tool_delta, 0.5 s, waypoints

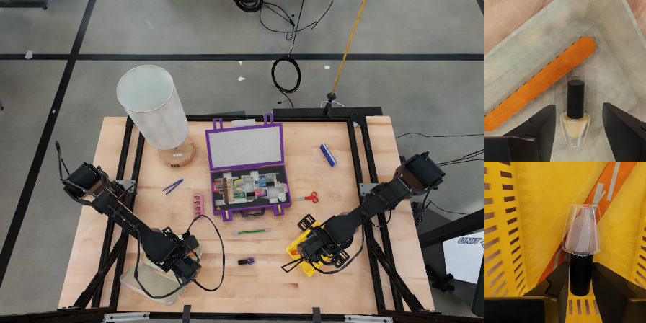R 249 1028 155, 0 100 0, -64 0 76, 15. L -217 1012 105, 0 100 0, 55 0 -84, 33. Camera 1055, -1 91 41, 100 1 0

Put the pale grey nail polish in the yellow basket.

R500500500500500500485 L500499524500500500499
